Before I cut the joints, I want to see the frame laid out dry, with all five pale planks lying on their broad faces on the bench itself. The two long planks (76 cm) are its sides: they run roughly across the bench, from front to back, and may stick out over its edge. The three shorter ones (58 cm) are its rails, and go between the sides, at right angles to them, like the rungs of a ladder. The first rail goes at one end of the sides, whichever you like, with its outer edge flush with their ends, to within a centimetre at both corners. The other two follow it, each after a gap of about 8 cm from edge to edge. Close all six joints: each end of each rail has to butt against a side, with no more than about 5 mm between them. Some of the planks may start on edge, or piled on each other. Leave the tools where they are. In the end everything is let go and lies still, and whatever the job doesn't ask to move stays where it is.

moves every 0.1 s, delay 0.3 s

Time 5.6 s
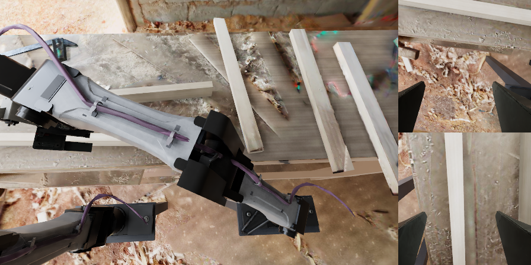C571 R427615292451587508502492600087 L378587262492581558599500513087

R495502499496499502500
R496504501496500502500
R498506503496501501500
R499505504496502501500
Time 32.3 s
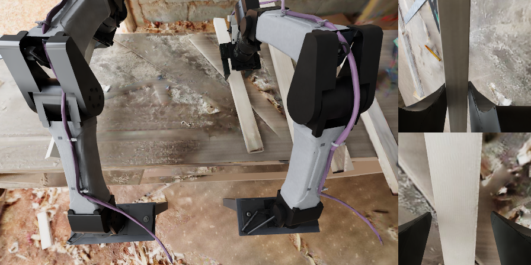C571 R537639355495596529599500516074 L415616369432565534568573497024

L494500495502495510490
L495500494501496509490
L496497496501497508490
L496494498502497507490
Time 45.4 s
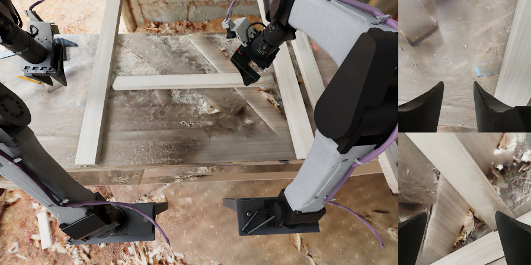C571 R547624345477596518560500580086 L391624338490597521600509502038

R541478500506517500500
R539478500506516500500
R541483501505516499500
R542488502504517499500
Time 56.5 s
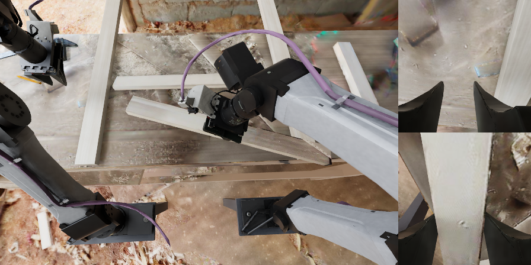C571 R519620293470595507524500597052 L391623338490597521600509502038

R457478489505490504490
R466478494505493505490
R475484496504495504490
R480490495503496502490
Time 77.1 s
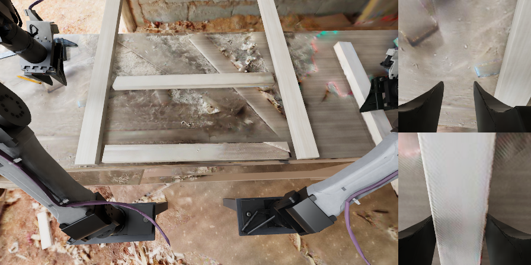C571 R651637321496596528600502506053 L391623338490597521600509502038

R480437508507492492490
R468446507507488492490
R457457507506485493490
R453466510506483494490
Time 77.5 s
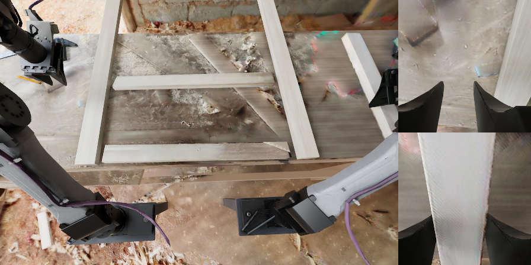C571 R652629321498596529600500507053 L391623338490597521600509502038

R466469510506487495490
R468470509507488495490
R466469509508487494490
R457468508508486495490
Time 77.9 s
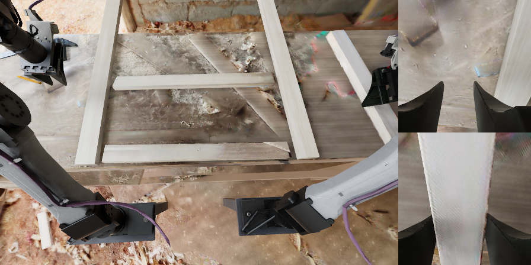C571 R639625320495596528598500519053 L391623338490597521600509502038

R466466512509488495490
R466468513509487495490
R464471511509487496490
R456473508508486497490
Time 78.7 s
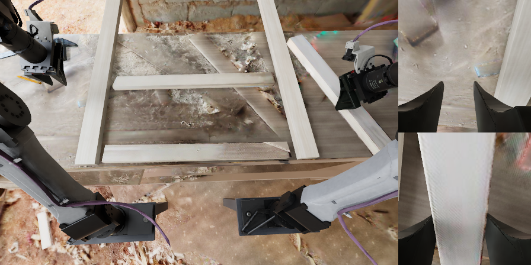C571 R618626318489596526592500540053 L391623338490597521600509502038

R464475510508488497490
R465475510509489498490
R463477509509488498490
R455478506508487499490
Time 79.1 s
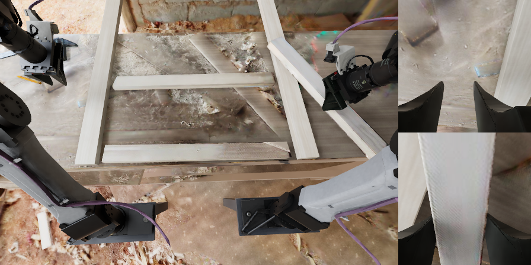C571 R605625319486596525585499552053 L391623338490597521600509502038

R464477509508489499490
R465477509508489499490
R462479508508488499490
R454480506507487499490
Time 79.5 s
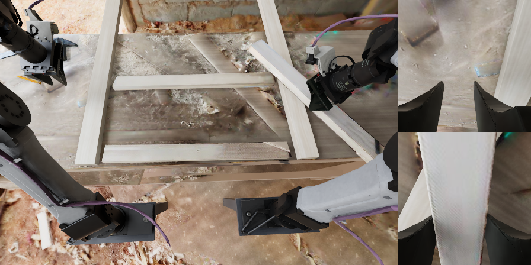C571 R593625318483596523579499561053 L391623338490597521600509502038

R464479507507489499490
R465479507508490500490
R463480506508490500490
R455480504507489500490
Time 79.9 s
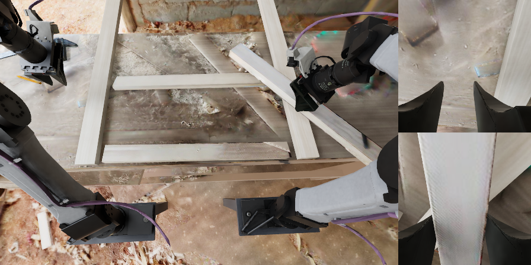C571 R581625319480596521571499571053 L391623338490597521600509502038

R463480506507491500490
R464480507507492501490
R462480508507492501490
R455480507507490501490
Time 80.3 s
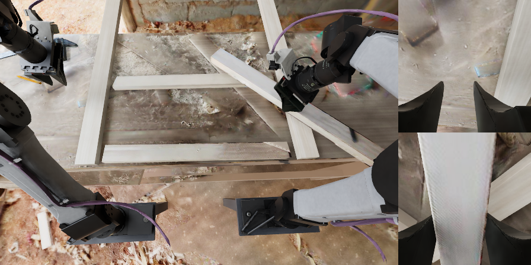C571 R570625318477596519561499579053 L391623338490597521600509502038

R463480507507492501490
R464482506506493502490
R461484507506493502490
R454485508505491502490
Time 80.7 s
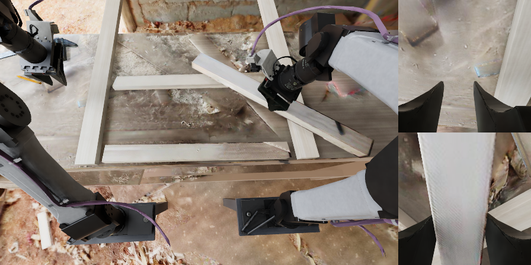C571 R559624319475596517552499585053 L391623338490597521600509502038

R463486508505493502490
R463486507504493502490
R460486508504492502490
R452487508504490502490
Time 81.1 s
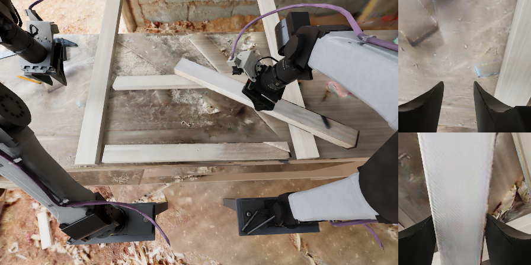C571 R547624319474595514543498590053 L391623338490597521600509502038

R460485510505493503490
R461484510505493503490
R458483510505492503490
R450483510505490503490
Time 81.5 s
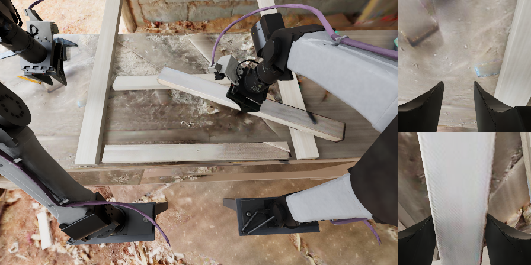C571 R537625318473596510534499594053 L391623338490597521600509502038

R458483508505492503490
R459483507504492503490
R457483507504491503490
R449483506504489504490
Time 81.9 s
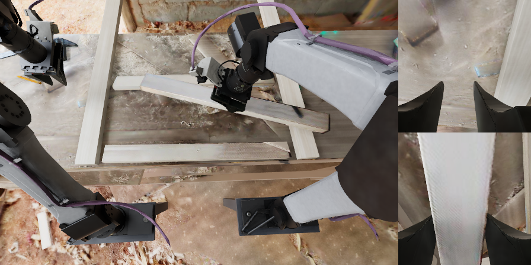C571 R525625318472596508524499597053 L391623338490597521600509502038

R459484504504492504490
R459485503503492503490
R455485503503491503490
R455485504504491504490
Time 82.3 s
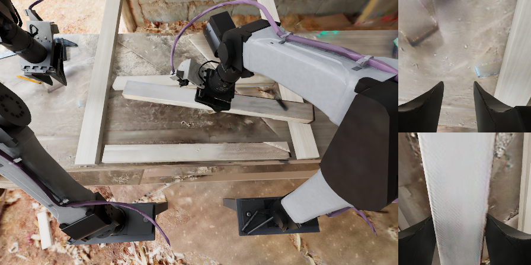C571 R514625318471595506513498599053 L391623338490597521600509502038

R461497499502491503490
R471507498501493503490
R478505501501496503490
R483508501501497503490
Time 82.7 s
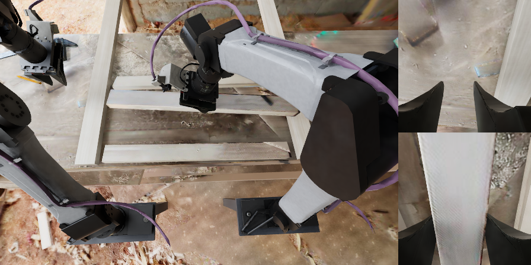C571 R504626317471596502503499600053 L391623338490597521600509502038

R488509499501498503490
R489513498501498502490
R491513494
R491509495499497502490
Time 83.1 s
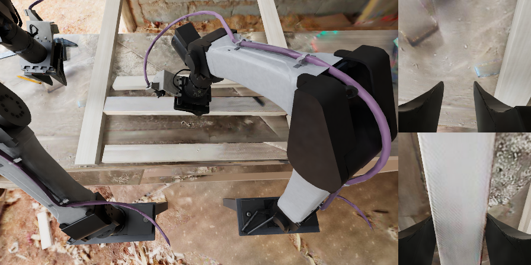C571 R500631318471596501500499600053 L391623338490597521600509502038

R492504497
R492502499500498502490
R493502499
R494502499500498501490
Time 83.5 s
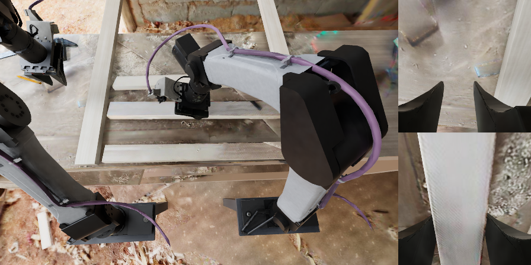C571 R500637317472596500500500600053 L391623338490597521600509502038

R495502498
R495502499
R495500499
R495498499
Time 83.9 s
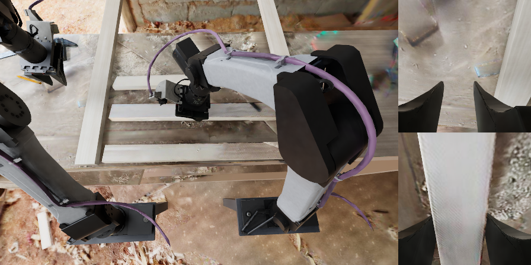C571 R500640316472596499500501600053 L391623338490597521600509502038

R495498499
R495497499
R495497499
R495497499
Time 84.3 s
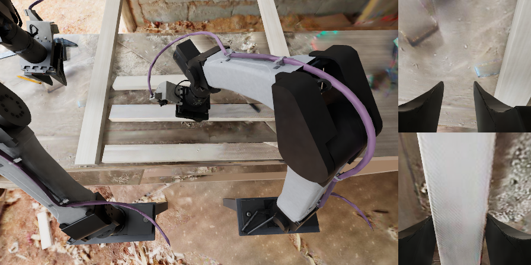C571 R500641316472596499499500600053 L391623338490597521600509502038

R495497499
R495497499
R495497499
R495497500
R495497500
R495497500
R495497500
R492485504502499503490
R489473509505499505490
R488477506503497505490
R487482504503496505490
R489488502502497504490
R492492501501498503490
R494495502
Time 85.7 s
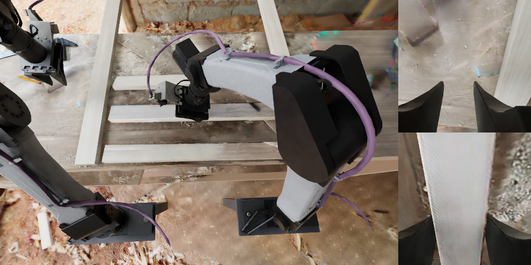C571 R500640316472596498497501600053 L391623338490597521600509502038

R496497502501500502490
R497500501500501501490
R498502500
R499501501
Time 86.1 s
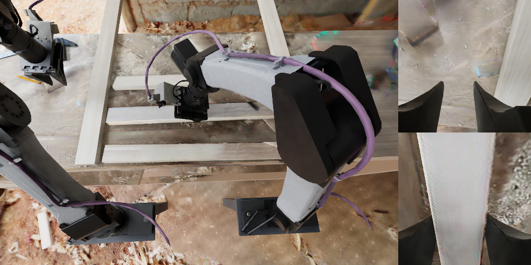C571 R499640315471596498495501600053 L391623338490597521600509502038

R500501501500502500490
R501500501
hold
hold
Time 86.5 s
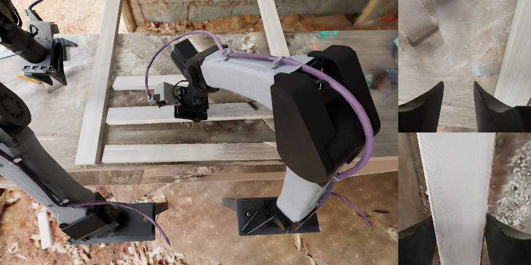C571 R499640316471596498495501600053 L391623338490597521600509502038

hold
R501499501500502500534
R500499501500502500534
R500500501500502500529
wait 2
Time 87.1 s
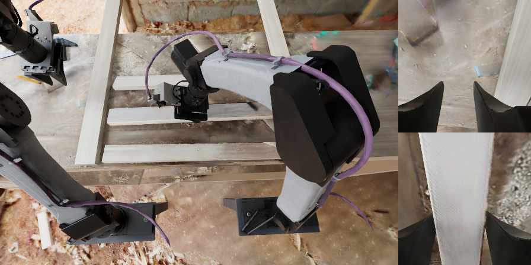C571 R499640316471596498495501600071 L391623338490597521600509502038

hold
hold
R498486505502501501500
R495472508504501503500
R493455511507500505500
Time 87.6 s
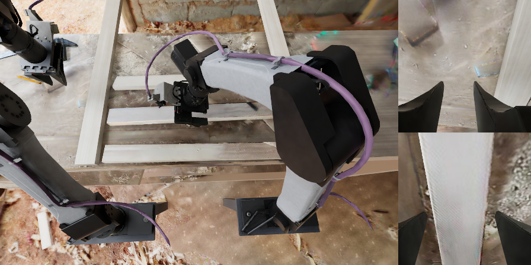C571 R499640315471596498496501600086 L391623338490597521600509502038

R493443513509500506500
R500442511508502505500
R507449508506504503500
R524469504502509500500
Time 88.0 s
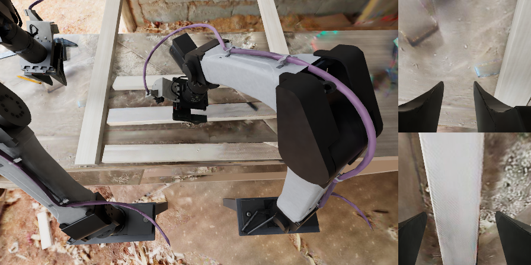C571 R498635317470595499496499600086 L391623338490597521600509502038

R537484506500514499500
R538492506500515498500
R543497503499516497500
R544498503499517497500
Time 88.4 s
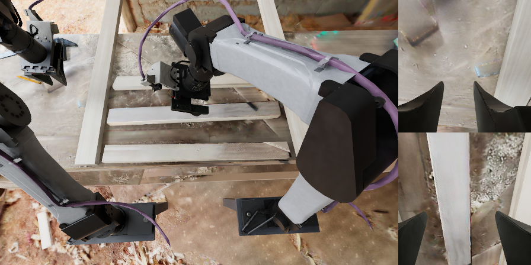C571 R499622319467594505500495600086 L391623338490597521600509502038

R544497505500517497500
R546495508502518497500
R546494508502518497500
R545493508502517498500
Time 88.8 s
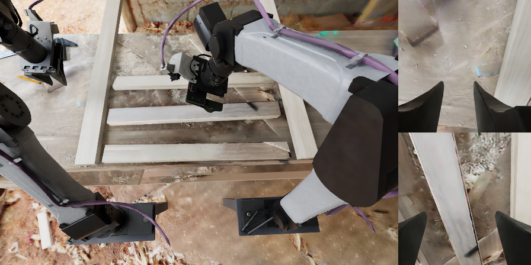C571 R510621321469595508515496599086 L391623338490597521600509502038

R544492511502517498500
R544491513503517498500
R541491513503517498500
R542494513502517498500
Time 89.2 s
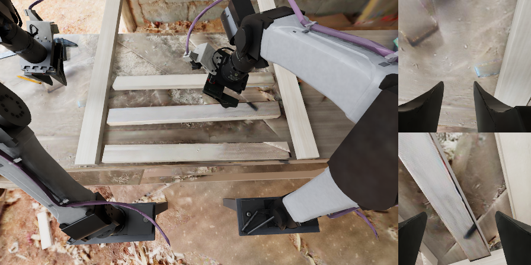C571 R525620324474595515535495594086 L391623338490597521600509502038

R543497513501517498500
R542499512500517497500
R543499513500517497500
R544499513500517497500
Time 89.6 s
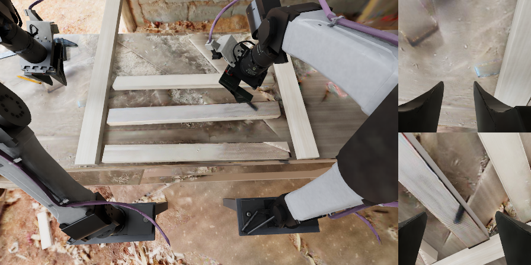C571 R538620328478596519551495586086 L391623338490597521600509502038

R544501512499517497500
R545501510498518497500
R545500510498518498500
R544500509498518498500
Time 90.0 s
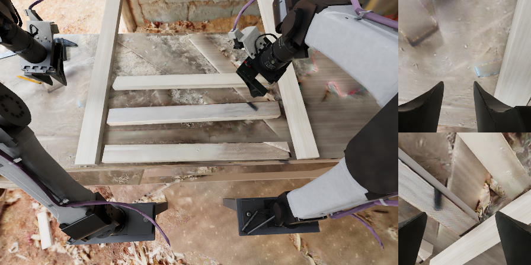C571 R551619332483596524566493575086 L391623338490597521600509502038

R545500509498518498500
R545501508497518498500
R544501507497517497500
R545501507498518497500
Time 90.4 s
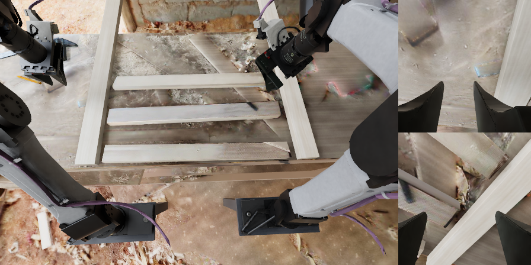C571 R565618335489596527578492561086 L391623338490597521600509502038

R546501507498518498500
R545501507497518498500
R546501507497519498500
R545501507497519498500
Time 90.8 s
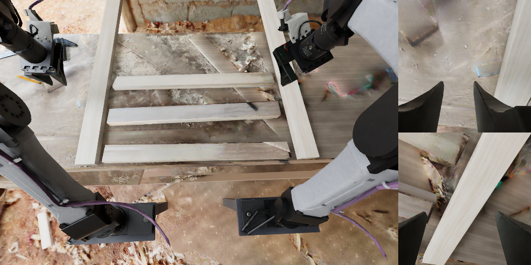C571 R578617339495596528588491546086 L391623338490597521600509502038

R543501506498518498500
R545502505497518498500
R542503503497518498500
R539504503497516499500
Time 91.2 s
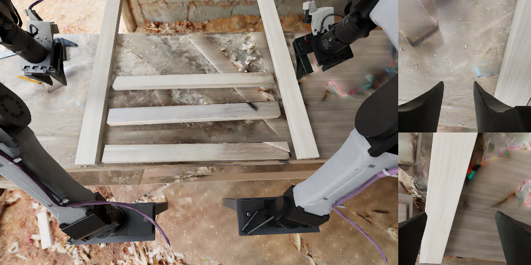C571 R592616342501596527595491529086 L391623338490597521600509502038

R527504499497512499500
R520510498496509499500
R516514496495508500500
R516517496495507500500
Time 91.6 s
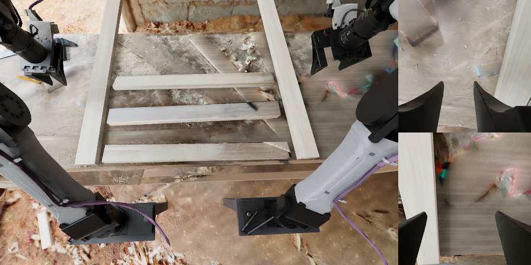C571 R603615344506596526598490514086 L391623338490597521600509502038

R516517494495507500500
R513512495496505499500
R508510497497503499500
R505510498497501500500
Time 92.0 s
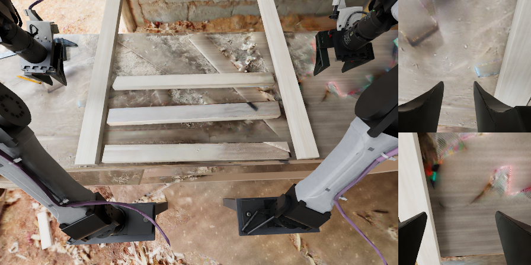C571 R607618344507597523599491506086 L391623338490597521600509502038

R503513498
R502515499497499500500
R501515499
R501515497497499501500
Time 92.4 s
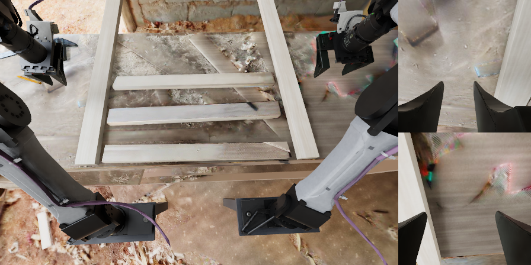C571 R608620343507597522600491504086 L391623338490597521600509502038

R501515495496499501500
R500515494496499501500
R500515494496499501500
R500514494496499501500
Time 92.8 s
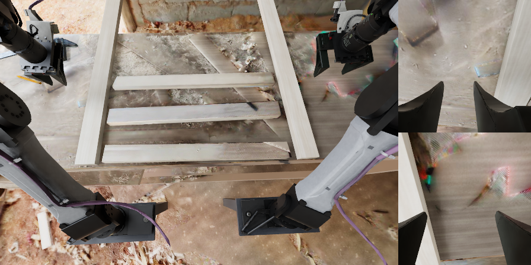C571 R609620345508597523599491504086 L391623338490597521600509502038

R501513495496499501500
R501513495496499500500
R501513495496499500500
R501513495496499501500
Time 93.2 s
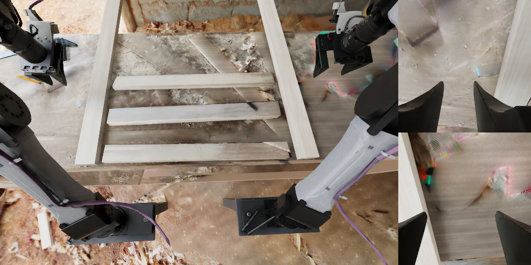C571 R609621344508597523599491504086 L391623338490597521600509502038

R501512495496499501500
R501512495496499501500
R501512495496499501500
R501512495496499500500
R501512495496499500500
R501511495497499500500
R500509495497499500500
R500509495497499500500
R501507496
R501507496
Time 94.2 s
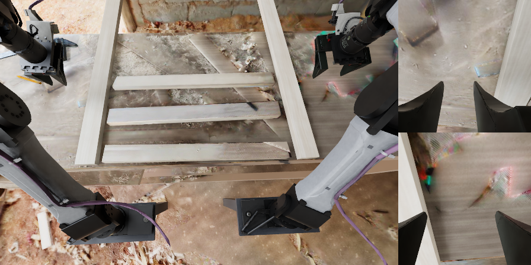C571 R609622344508597522600491505086 L391623338490597521600509502038

R501507496
R501507496
R501507496
R501507496
R500506497
R500504498
R501502499
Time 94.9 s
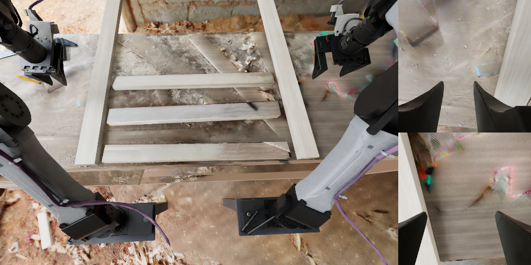C571 R608622344507597522599491505086 L391623338490597521600509502038

hold
hold
R501512500 L500511500500500500540
R501524500 L500522501500500500540
